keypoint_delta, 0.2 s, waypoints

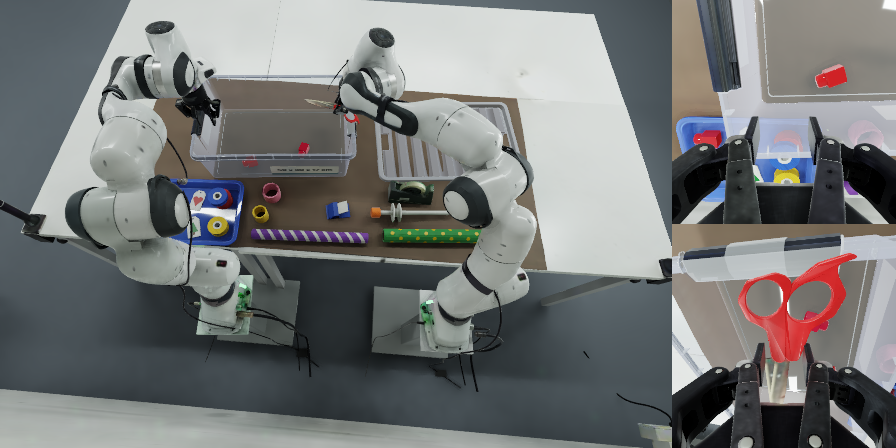R 17 918 833, -31 93 20, -11 18 -98, 37. L -421 920 764, 0 100 -1, 100 0 -1, 44. Camera 1171, 1 92 39, 100 -1 0

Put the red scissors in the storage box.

R427524543493504471498490543 L500500500504500500495500500
